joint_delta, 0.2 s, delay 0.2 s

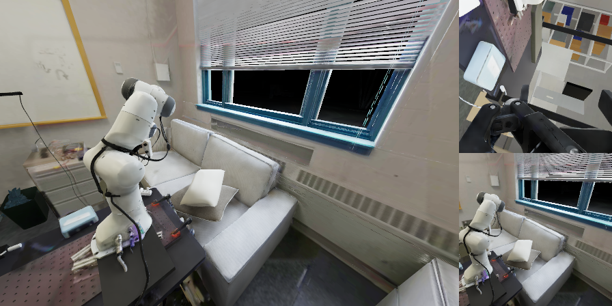R joints 18 39 49 -113 9 73 -66, 46 334 560, -72 -64 -27, -7 -31 95, 75. Camera -26 -617 996, 65 62 -44, 71 -70 4

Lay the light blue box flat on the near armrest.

R766731471653450475612501
